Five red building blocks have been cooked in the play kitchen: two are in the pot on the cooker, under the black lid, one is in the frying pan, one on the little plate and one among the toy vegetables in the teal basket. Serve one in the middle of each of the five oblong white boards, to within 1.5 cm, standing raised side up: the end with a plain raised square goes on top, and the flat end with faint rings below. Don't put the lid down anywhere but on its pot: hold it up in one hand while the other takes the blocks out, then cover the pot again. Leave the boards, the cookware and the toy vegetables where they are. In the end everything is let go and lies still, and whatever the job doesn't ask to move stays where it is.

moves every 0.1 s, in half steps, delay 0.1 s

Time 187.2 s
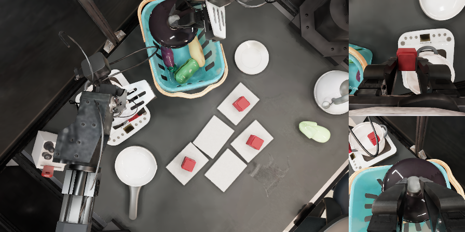C589 R500643309423563491487499599025 L482660259507600494408504460031

L638540456496574504490
L634556457494572505490
L635560459496572504490
L634560463497568503490
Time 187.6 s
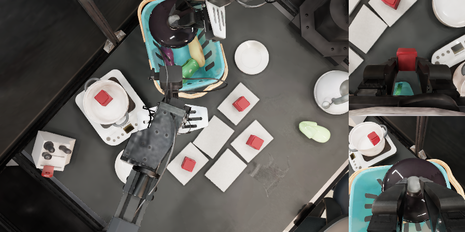C589 R500643309423563491487499599025 L506669250500599488400501505031

L630558468500564503490
L607552476500548503490
L589546482500536500490
L556538493500520500490
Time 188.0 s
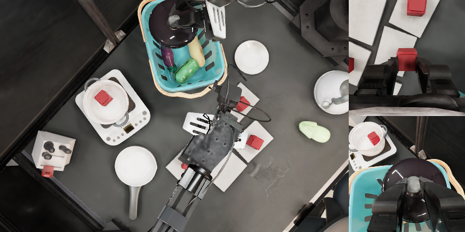C589 R500643309423563491487499599025 L526680244494599486407500537031

L533534500500510500490
L517526507
L511520509
L510506508
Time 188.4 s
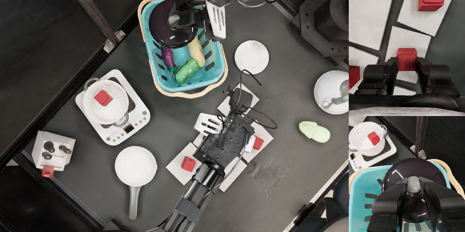C589 R500643309423563491487499599025 L529687243493599485408499540031

L508498506
L508496506
L508496506
L508496506
L508496506
L506496503
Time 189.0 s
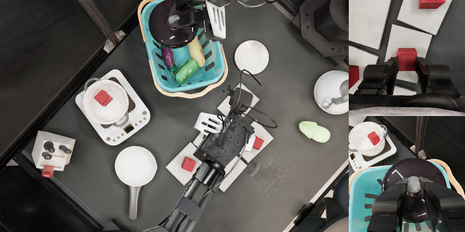C589 R500643309423563491487499599025 L529687244493599486408499540030

L504498502
L504496502
hold
hold
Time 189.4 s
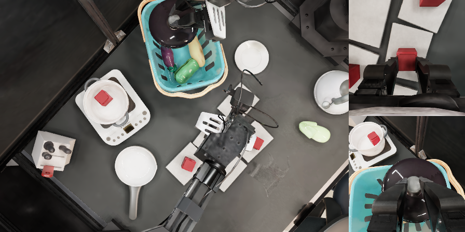C589 R500643309423563491487499599025 L530687244493599486409499541030

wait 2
L500498500500500500518
L500500500500500500518
L500500500500500500515
hold
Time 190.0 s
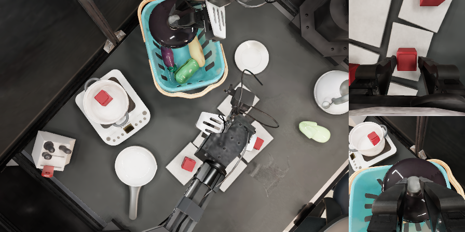C589 R500643309423563491487499599025 L530686244493599486409500541047

hold
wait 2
L500480500
L500462500
L483438508506494497500
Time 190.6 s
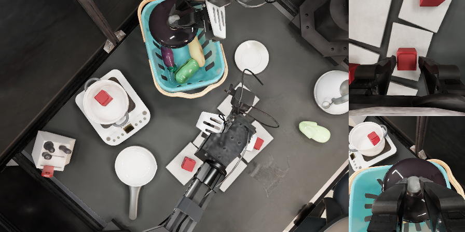C589 R500643309423563491487499599025 L530685244493599485409499541047

L468418515510488493500
L426414529517470495500
L388424540520452498500
L357436551525436501500
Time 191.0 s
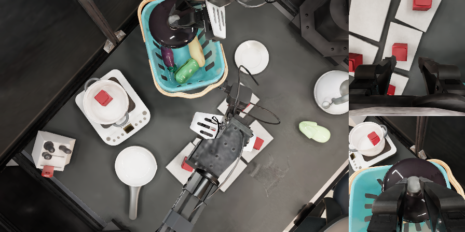C589 R500643309423563491487499599025 L524673246497600492405499532047

L346446553527430503500
L344454552527428503500
L346460550525428501500
L345468549525428501500
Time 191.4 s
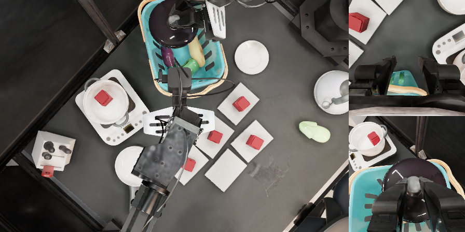C589 R500643309423563491487499599025 L496662258496600509401497484047

L342474549527430503500
L342484549525430504500
L342494549522432504500
L361520540511444503500
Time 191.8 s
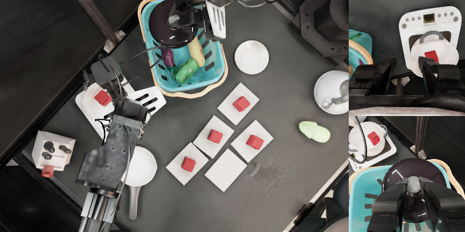C589 R500643309423563491487499599025 L469658268489597522417503444047

L379542531503456506500
L424556520494474505500
L458556513491486502500
L481538506494494503500
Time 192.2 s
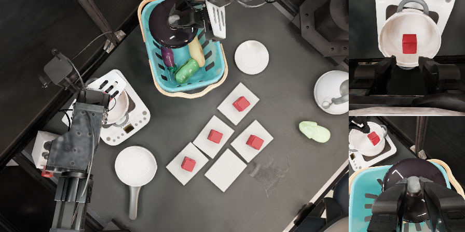C589 R500643309423563491487499599025 L454665272483597518429501430047

L489520502
L490508501
L490506501
L492508500
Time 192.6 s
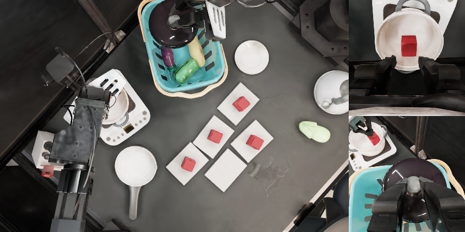C589 R500643309423563491487499599025 L454667272483597517429500429047

L492508500
L492506500
L492504500
L497502500
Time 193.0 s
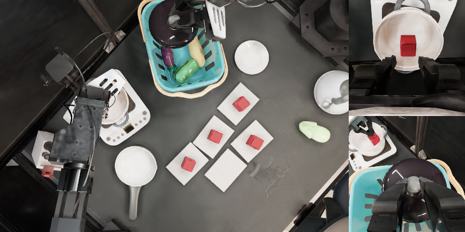C589 R500643309423563491487499599025 L453668272482597517430499429047

hold
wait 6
L499514501
L496528501497500500500
L497546500
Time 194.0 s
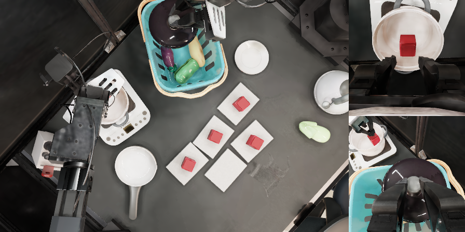C589 R500643309423563491487499599025 L453669273482597517430499429047

L494556497
L497550494500500500500
L496542493
L498528491
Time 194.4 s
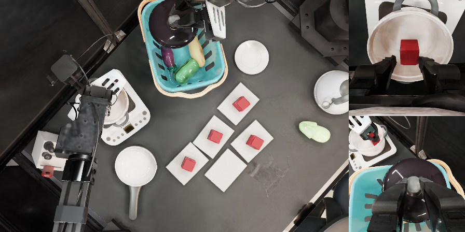C589 R500643309423563491487499599025 L453676274482597517430500429047

L496516493
L498510491
L496510490
L498508491
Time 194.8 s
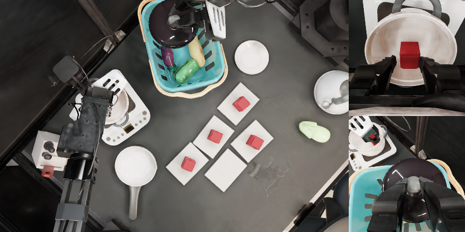C589 R500643309423563491487499599025 L452678274482597518430500429047

L498508491
L497506494
L499504496
hold
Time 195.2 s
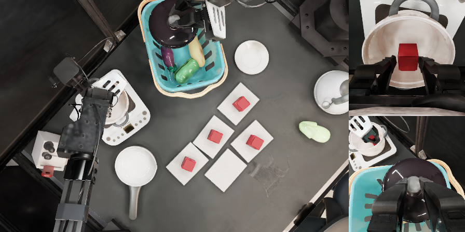C589 R500643309423563491487499599025 L452678273482597517430499429047

hold
hold
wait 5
L500500500501500499460
L500500500501500499460
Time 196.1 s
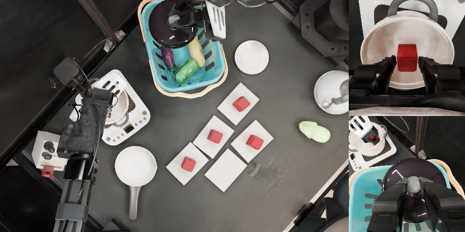C589 R500643309423563491487499599025 L452679273482597517430499429033

L500498500500500500467
L500498500500500500470
L500498500500500500470
L499498501501500499470
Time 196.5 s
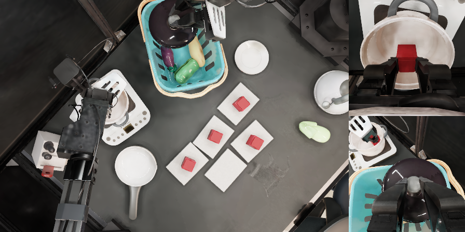C589 R500643309423563491487499599025 L452679273482597517430499428030

L500478500
L500460500
L501426501503500500490
L504400507508500500490
L527400494513508499490
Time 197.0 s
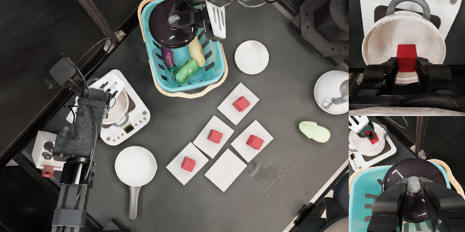C589 R500643309423563491487499599025 L452671271482597516431499428030

L552410483516516499490
L594438458513532499490
L625464436507544499490
L643488422506554500490
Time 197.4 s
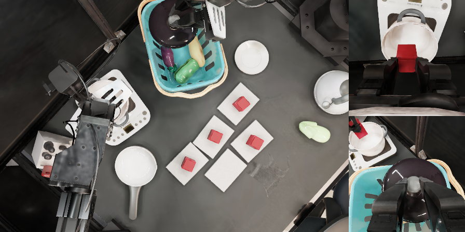C589 R500643309423563491487499599025 L464659265486596524421504438030

L647502418504560499490
L644516418503562500490
L642522418503560500490
L642528415503562500490
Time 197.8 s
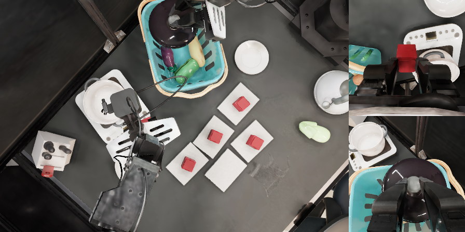C589 R500643309423563491487499599025 L489661251496595530405505470030

L643532414500562500490
L643536414500562500490
L642540415501562501490
L638554414498560504490
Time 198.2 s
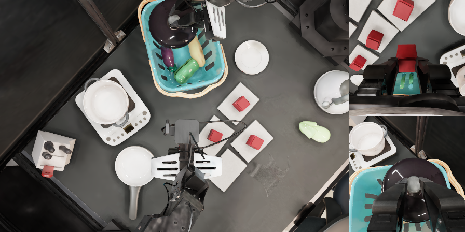C589 R500643309423563491487499599025 L511665238506595530400505503030

L633562415497558506490
L611566429495546507490
L594566442494536508490
L564558466494522508490
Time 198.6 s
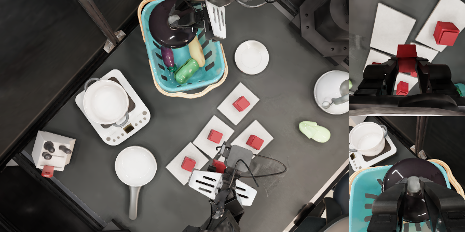C589 R500643309423563491487499599025 L533677222511596525407502536030

L539552484495512507490
L522540494498506504490
L516530499
L514516501
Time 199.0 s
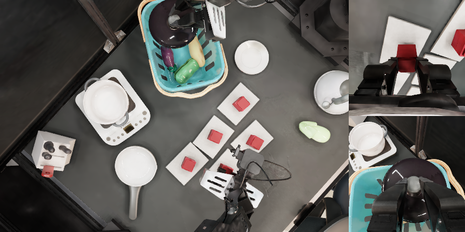C589 R500643309423563491487499599025 L537685221509597522408499540030

L514508498
L510504496
L510502496
L510502496
L510502496
L509502498
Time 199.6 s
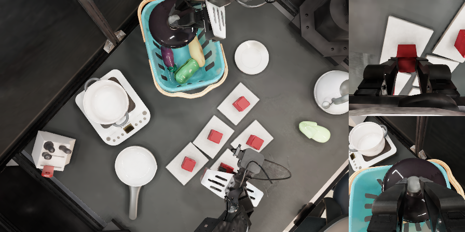C589 R500643309423563491487499599025 L537686220509597522409499540030

L506500500
L504498502
hold
hold
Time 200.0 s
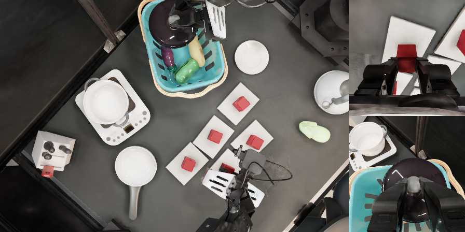C589 R500643309423563491487499599025 L538686220509597522409499541030

hold
hold
L500498500500500500525
L500500500500500500525
L501500501500500500521
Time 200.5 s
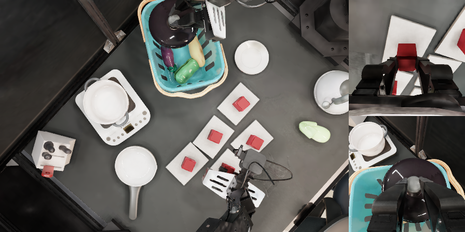C589 R500643309423563491487499599025 L538686220509597522409499541051

hold
hold
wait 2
R488492487499498501490 L500482500
R476484476500496503490 L500466500
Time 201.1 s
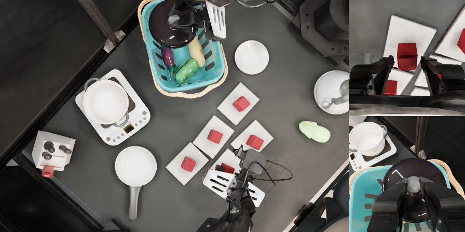C589 R499642309423563491487499599025 L538686220509597522409499541054

R450488451500490500490 L490442492502500496500
R432498427501486499490 L481426482503500492500
R411512405500482497490 L451422458503500494500
R398520390500480497490 L423430435499500501500
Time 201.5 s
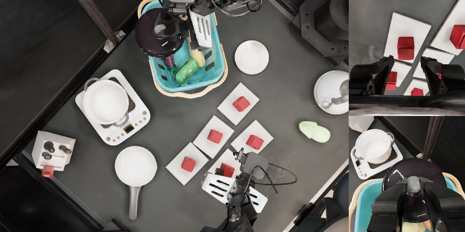C589 R490642302423563487482499598025 L536676219511597523408501540054

R390528384500482497490 L416444428
R388528382500482500490 L419456431
R395532387501484501490 L436474447
R399530391500486503490 L454484461
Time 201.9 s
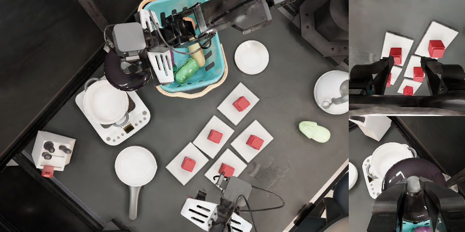C589 R471648283426564480473499596025 L524665208511597523408501540054

R421528412498488504490 L471498477
R438526429498492504490 L484504488
R464520454498494504490 L492508491
R482520471 L492510494
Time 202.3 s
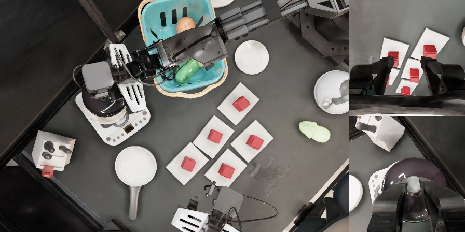C589 R456658269427564475467499594025 L520663205511597523408501540054

R492506483 L493510493
R498492486 L495508494
R498480489 L497504497
R499476487
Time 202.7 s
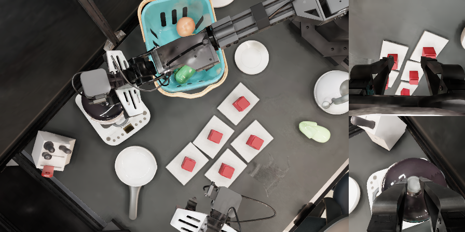C589 R455661269427564475467499594025 L519664205510597523408500540054

R499478487
R499478487
R502480487
R502484493
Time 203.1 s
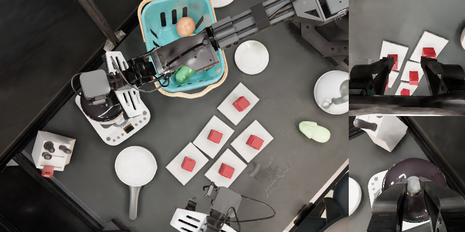C589 R455660267427564474466499594025 L519664205510597522408500540054

R501486499
R499486501
R500488500
R499486501
R500488500
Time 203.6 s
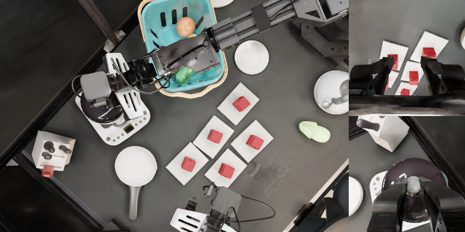C589 R455660267427563474466499594025 L519664205510597522408500540054

R500492500
hold
hold
hold
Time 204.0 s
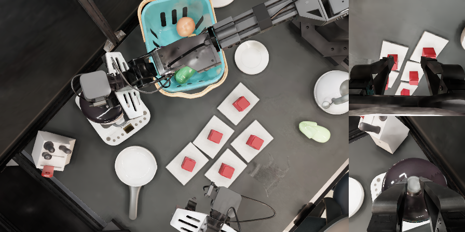C589 R455658267427563474466499594025 L519664205510597522408500540054

hold
R501510499
R502524496500500497490
R502530496
R501536499
R504542499
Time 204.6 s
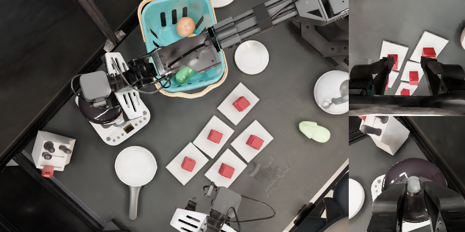C589 R455658266426561473466499594025 L519664205510597522408500540054

R506546500
R506546503502502493490
R504544502502502493490
R506544500502500493490
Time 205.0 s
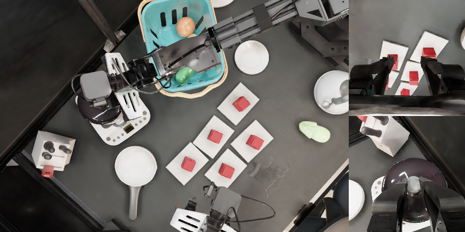C589 R454658267425560474466499594025 L519664205510597522408500540054

R506546500502500493490
R506544500502500493490
R507544502503500492490
R506532500503500494490
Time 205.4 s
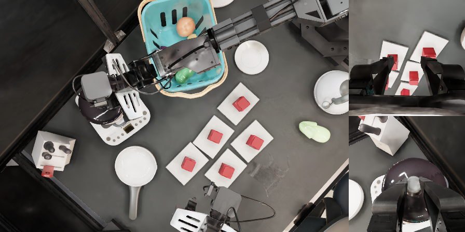C589 R455661266426562474466499594025 L519664205510597522408500540054

R503518500
R504510499
R501506501
hold
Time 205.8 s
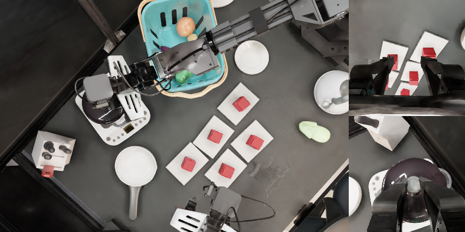C589 R455663266427563474466499594025 L519664205510597522408500540054

hold
R500502503500500500531
R500498500500500500531
R500502500500500500525
R500498500500500500506
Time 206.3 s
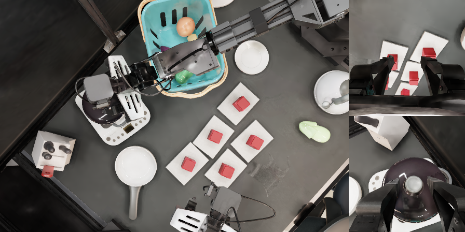C589 R455663266427563474466499594054 L519664205510597522408500540054

hold
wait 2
R500484500
R500470500
R504448504
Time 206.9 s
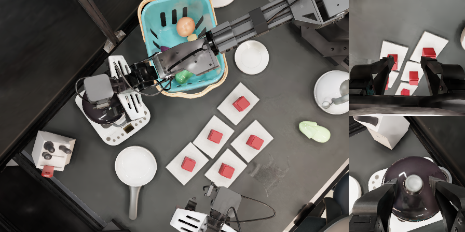C589 R456664267428565475466499594054 L519664205510597522408500540054

R507424502497500508500
R526414511497500508500
R544418516497500508500
R563434522498498504500
